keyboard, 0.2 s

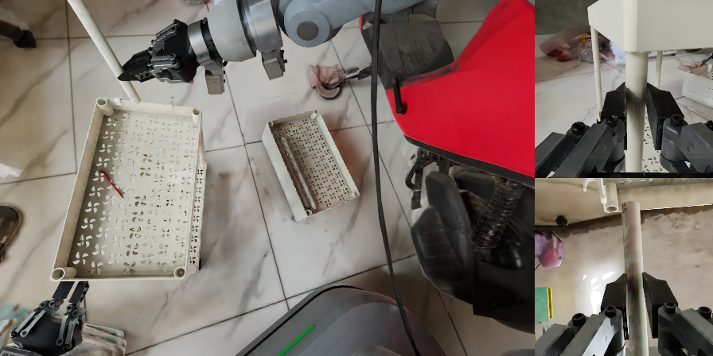R -156 343 277, -88 46 -13, 11 -7 -99, 13. L -225 508 -11, 26 0 97, 97 -1 -26, 14. Camera 772, 18 93 33, 98 -19 0

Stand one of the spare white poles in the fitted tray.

R> a23 f1 w3 i1 q2 j3 x13 L> x14
